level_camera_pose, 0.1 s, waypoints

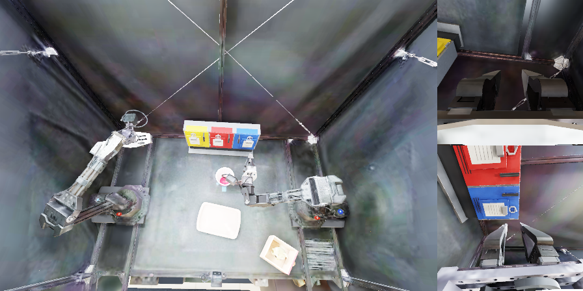R 165 913 383, 7 6 100, 1 -100 6, 28. L -359 864 437, 3 92 38, -100 6 -7, 30. Camera 1139, 1 90 44, 100 -1 0
R541728346507506600501400506028 L410716359503592538400506493030

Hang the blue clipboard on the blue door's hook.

R541726340507506600500400506028 L410716359503592538401507492030
